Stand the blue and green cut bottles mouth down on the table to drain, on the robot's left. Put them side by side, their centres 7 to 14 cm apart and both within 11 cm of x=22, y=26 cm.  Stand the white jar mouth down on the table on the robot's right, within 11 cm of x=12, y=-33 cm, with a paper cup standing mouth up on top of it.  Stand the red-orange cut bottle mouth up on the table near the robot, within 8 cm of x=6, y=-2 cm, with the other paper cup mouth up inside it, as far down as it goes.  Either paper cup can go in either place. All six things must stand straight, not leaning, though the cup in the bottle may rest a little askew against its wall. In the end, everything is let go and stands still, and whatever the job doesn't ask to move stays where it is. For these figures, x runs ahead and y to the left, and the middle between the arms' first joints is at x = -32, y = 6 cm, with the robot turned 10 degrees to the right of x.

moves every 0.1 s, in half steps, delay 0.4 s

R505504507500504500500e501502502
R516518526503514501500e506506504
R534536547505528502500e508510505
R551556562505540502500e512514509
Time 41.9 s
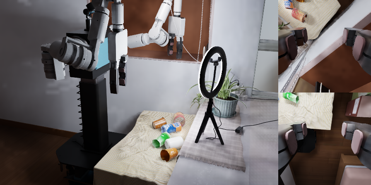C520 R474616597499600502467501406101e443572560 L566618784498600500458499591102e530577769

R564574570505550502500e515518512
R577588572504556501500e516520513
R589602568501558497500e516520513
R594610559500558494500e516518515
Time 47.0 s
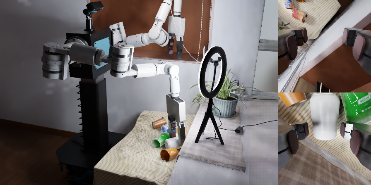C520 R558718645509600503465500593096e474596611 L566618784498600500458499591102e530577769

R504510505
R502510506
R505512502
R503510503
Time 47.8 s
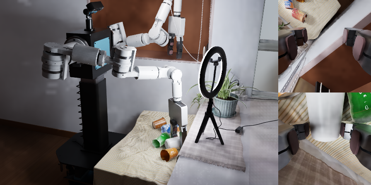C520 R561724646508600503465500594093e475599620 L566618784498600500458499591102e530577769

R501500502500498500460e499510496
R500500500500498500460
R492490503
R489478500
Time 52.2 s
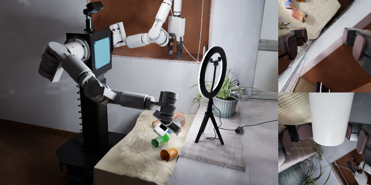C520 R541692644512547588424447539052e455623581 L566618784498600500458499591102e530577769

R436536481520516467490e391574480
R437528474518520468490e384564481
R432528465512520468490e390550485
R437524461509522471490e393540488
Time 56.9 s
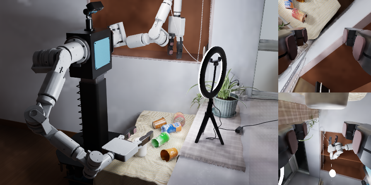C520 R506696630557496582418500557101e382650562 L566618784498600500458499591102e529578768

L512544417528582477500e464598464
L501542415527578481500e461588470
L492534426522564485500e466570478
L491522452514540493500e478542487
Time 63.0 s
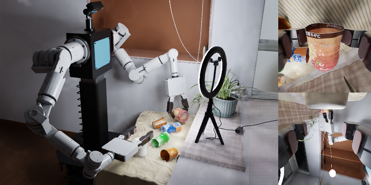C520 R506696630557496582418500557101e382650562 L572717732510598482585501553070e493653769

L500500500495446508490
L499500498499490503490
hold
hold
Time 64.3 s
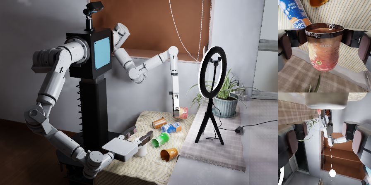C520 R506696630557496582418500557101e382650562 L564708720504596473507527596070e494648765

L455460489497504510490e518490504
L483484495e505498502
L498496501
L500500500
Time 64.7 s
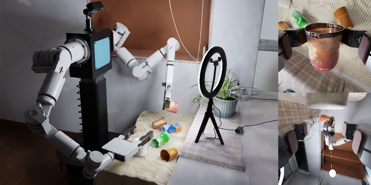C520 R506696630557496582418500557101e382650562 L544689706489591461506540592070e501645766

hold
hold
L489512493498498507490e495508504
L457544475491492527490e483524513
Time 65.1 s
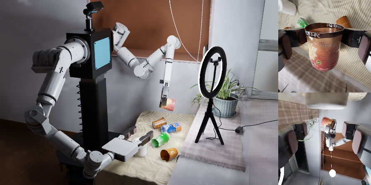C520 R506696630557496582418500557101e382650562 L541685706486591461505540591070e503645767

L413580455484482555490e468544524
L377596438481472577490e453558534
L358586426479462593490e442564540
L360564426478454604490e434566546
L382540433481452605490e431560549
L417520447486454597490e436550545
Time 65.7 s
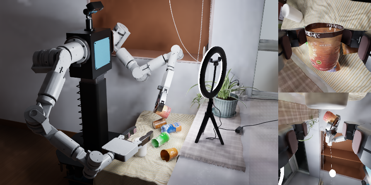C520 R506696630557496582418500557101e382650562 L528696698466580451484547587071e498650770

L451510465492462577490e447538536
L476506481496478546490e468522522
L492504495498492518490e488508509
hold
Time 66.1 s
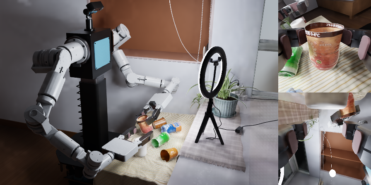C520 R506696630557496582418500557101e382650562 L503707682443535425429525565071e486662779

hold
hold
hold
L501512504
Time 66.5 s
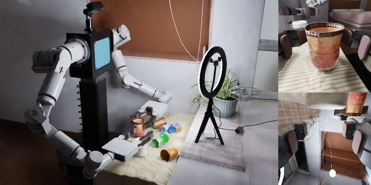C520 R506696630557496582418500557101e382650562 L498708678447516417416504554071e480667783

L504524505499498503490
L505528507
L505520507
L503508503500500500539
L500502500500500500539
L500500500500500500539e502506512
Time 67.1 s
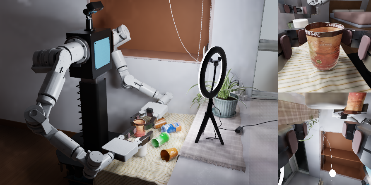C520 R506696630557496582418500557101e382650562 L499711679448515416415503553071e481667785

Le502506512
L499504503
hold
hold
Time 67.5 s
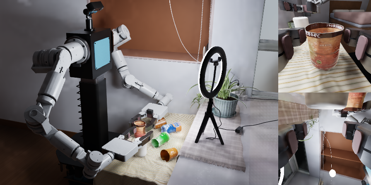C520 R506696630557496582418500557101e382650562 L499713680448515416415503553101e482667786

hold
L500488500
L500476500
L500472500
L500472500
L499472498
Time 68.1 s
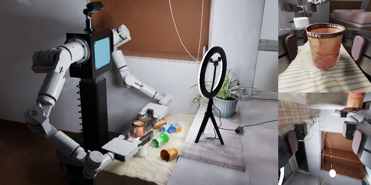C520 R506696630557496582418500557101e382650562 L500713679448515416415504553101e482668787

L499472498
L500472500e493506505
L500472500e495506508
L498476501
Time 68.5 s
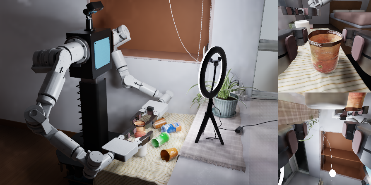C520 R506696630557496582418500557101e382650562 L500707680448515416415503553101e480668786

L498474501
L500472500
L500478500
L500490500e500504511
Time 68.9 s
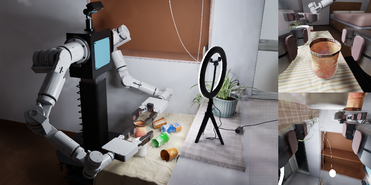C520 R506696630557496582418500557101e382650562 L500701680448515416415503553101e479668785

Le502506512
L499504503
hold
hold
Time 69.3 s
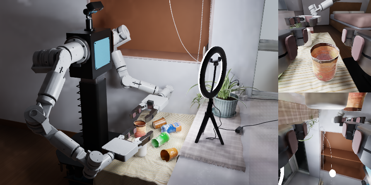C520 R506696630557496582418500557101e382650562 L500696680448515416415503553101e478668784

R526452467494506489500e494484485
R567356409485514471500e484456461
R565334404485512469500e487448458
R530414453492506484500e494472479
R505484490
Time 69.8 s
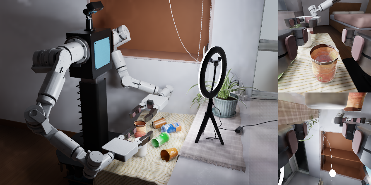C520 R506696630557496582418500557101e382650562 L499696680448515416415503553101e478669785

hold
hold
hold
hold
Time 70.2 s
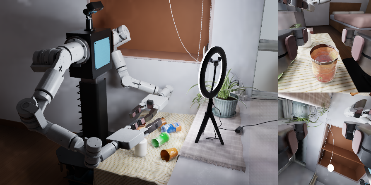C520 R516671615562493578424518562101e379642556 L499696680448515416415503553101e478669785

L500498494502502499500e508498497
L497492480505508496500e522490490
L495484463511516490500e541478479
L495480453519520482500e557466469
L500484449525522474500e567456461
L509492450531522467500e576444457
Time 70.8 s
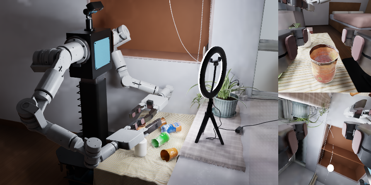C520 R516671615562493578424518562101e379642556 L499696679447516417416503554101e479668785

L525500457536518464500e580434458
L548510469540514458500e581424460
L572516482540508453500e577418461
L597512492540500451500e570416466
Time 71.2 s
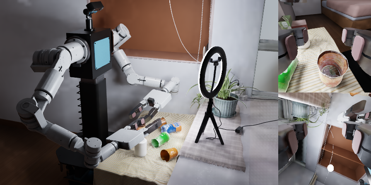C520 R516671615562493578424518562101e379642556 L498693669439537429425504566101e491660778

L611508502536494453500e562416471
L620500507530492455500e551422475
L613492512524490461500e540430481
L591486511519492470500e529446487
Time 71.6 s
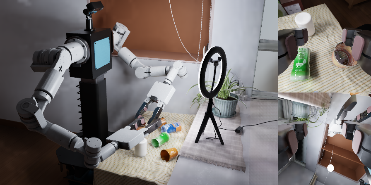C520 R516671615562493578424518562101e379642556 L507696664448568447432504573101e505647771

L558490507510496481500e516466492
L522494503504498492500e506488498
L504498501
hold
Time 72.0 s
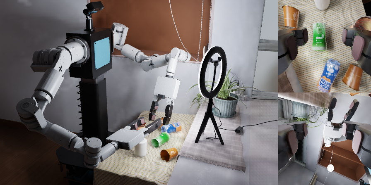C520 R516671615562493578424518562101e379642556 L532696665479591465429510569101e517631766

hold
hold
L501512497
L502524495
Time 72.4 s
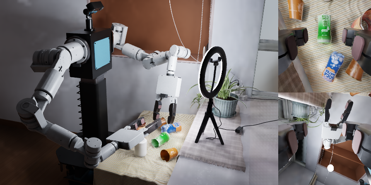C520 R516671615562493578424518562101e379642556 L537695666485593468428512568101e518627765

L501528496
L501528497
L501528497
L501528496
L501528497500502500500e507504508
L501528497e507504508
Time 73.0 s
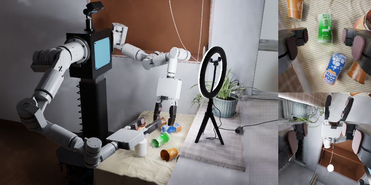C520 R516671615562493578424518562101e379642556 L538699665485593468428512568101e518628765

L504528501
L502528499
L502530499
L501528497
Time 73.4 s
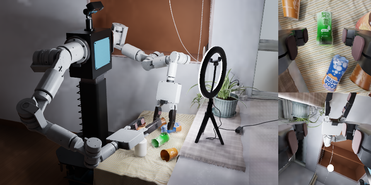C520 R516671615562493578424518562101e379642556 L537705664484593468429512569101e517630766

L501528497
L502528499
L500528500
L499528498
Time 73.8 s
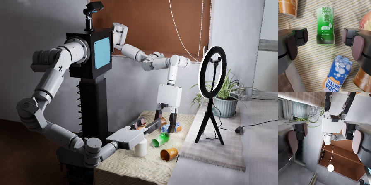C520 R516671615562493578424518562101e379642556 L539711663484593468429512569101e517631766

L501528497e507502506
L502526499e507500506
L503518503
L500514500
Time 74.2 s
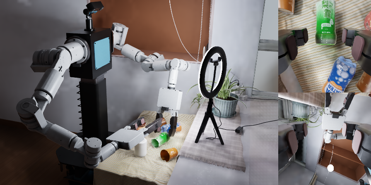C520 R516671615562493578424518562101e379642556 L539716663484593468428512569101e516633766

L502516499
L502518499
L500516500
L499514498
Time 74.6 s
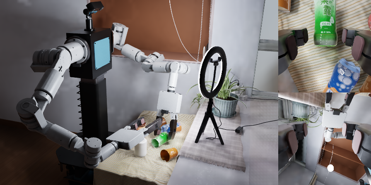C520 R516671615562493578424518562101e379642556 L539721663484593468429512569101e517633767

L499508498500500500460
L500502500500500500460
L500500500500500500460
L500500500500500500460
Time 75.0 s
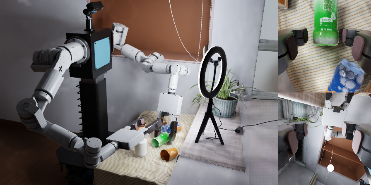C520 R516671615562493578424518562101e379642556 L540724663484593468428512569101e516634767

L500500500500500500460
L500500500500500500464
L500500500500500500463
L500500500500500500463
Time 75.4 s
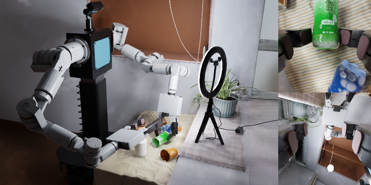C520 R516671615562493578424518562101e379642556 L540725663484593468428512569048e516634767

L498488501
L498476501
L499472503
L499472503
L500482500
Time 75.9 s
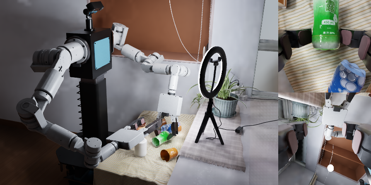C520 R516671615562493578424518562101e379642556 L540725663484593468428512569045e516634767

L501492497e510492505
Le510494505
L503502503
hold
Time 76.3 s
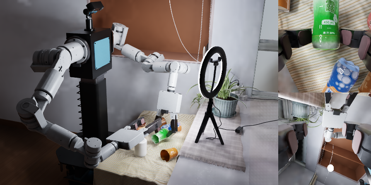C520 R516671615562493578424518562101e379642556 L539721663484594468429512569045e517633767

hold
hold
L503494508501502497490e501496497
L511482524509502495490e502490493
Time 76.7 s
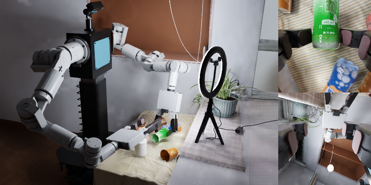C520 R516671615562493578424518562101e379642556 L539719663484593468429512569045e518632768

L522462543516500490490e501478485
L535438560520498484490e502472482
L548420578525496480490e503466480
L556402590526490478490e503458478
L557386598526482478490e503458478
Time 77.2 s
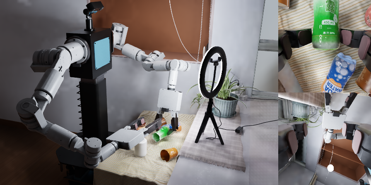C520 R516671615562493578424518562101e379642556 L541717668487595473429510570045e518631767

L550378603524476478490e500456477
L536376598520472480490e498458477
L522386590517470483490e497460480
L510402575512472487490e498464482
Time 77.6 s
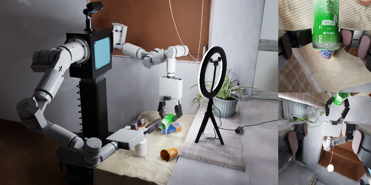C520 R516671615562493578424518562101e379642556 L551700687502600492426507567045e519623763

L501426555507478491490e498474488
L496458531505488496490e497484492
L497484510e499494496
hold
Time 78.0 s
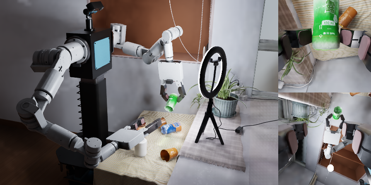C520 R516671615562493578424518562101e379642556 L558676708515598509414508551045e519615759

hold
hold
hold
L508514510503498497490e499512503
